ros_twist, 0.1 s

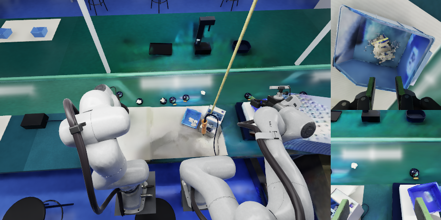R 352 -546 390, 84 1 -55, 1 -100 0, 86. L 470 296 104, 13 -7 -99, 86 51 7, 28. Camera -178 6 1176, 52 -3 -85, -6 -100 0

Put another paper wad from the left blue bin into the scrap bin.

right_twist: {linear: {x: 0.000, y: 0.000, z: 0.000}, angular: {x: 0.00, y: 0.00, z: 0.00}}
right_gripper: {position: 0.086}
left_twist: {linear: {x: -0.013, y: 0.032, z: -0.034}, angular: {x: -0.33, y: -0.19, z: 0.47}}
left_gripper: {position: 0.028}
